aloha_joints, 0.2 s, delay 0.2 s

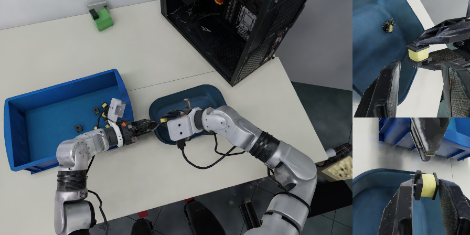R joints -62 -59 53 1 25 6 38, 356 -42 130, 39 73 -56, 83 -1 56, 16. L joints -62 32 -19 32 -65 66 -39, 354 -6 136, 18 -94 -29, -54 -33 77, 33. Camera 118 -9 761, 35 -9 -93, -25 -97 0
[-1.089, 0.562, -0.330, 0.563, -1.131, 1.160, -0.688, 0.40, -1.078, -1.030, 0.929, 0.014, 0.428, 0.101, 0.671, 0.20]

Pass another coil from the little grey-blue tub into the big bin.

[-1.093, 0.527, -0.336, 0.577, -1.125, 1.141, -0.669, 0.41, -1.077, -1.031, 0.929, 0.011, 0.428, 0.103, 0.670, 0.00]
